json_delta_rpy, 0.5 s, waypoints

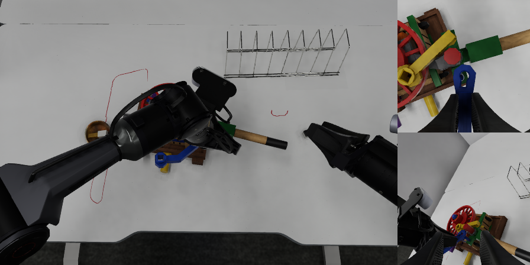R 255 -202 294, 71 65 -26, 35 -64 -68, 33. L 301 -8 177, 28 -12 -95, -51 -86 -4, 11. Camera -7 -10 853, 42 1 -91, 2 -100 -1

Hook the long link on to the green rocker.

{"right": {"position": {"x": -0.1, "y": -0.1, "z": -0.3}, "rotation": {"roll": -0.1, "pitch": 0.1, "yaw": 0.3}}, "left": {"position": {"x": -0.6, "y": 4.5, "z": 0.2}, "rotation": {"roll": 1.0, "pitch": 0.2, "yaw": -0.1}, "grip": 0.00}}
